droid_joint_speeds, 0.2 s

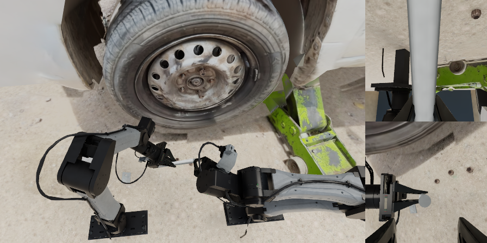R joints 80 46 39 -50 38 99, 136 -70 325, 68 33 -66, -26 -73 -63, 55. L joints -22 100 48 -38 48 -91, 202 35 193, -27 -69 -67, 93 -36 0, 16. Camera -103 7 993, 53 -3 -85, -9 -100 -2

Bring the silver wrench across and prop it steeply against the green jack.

[0.00, -0.01, -0.02, 0.01, 0.01, -0.01, 0.45, 0.02, -0.02, -0.01, -0.01, 0.00, 0.02, 1.00]
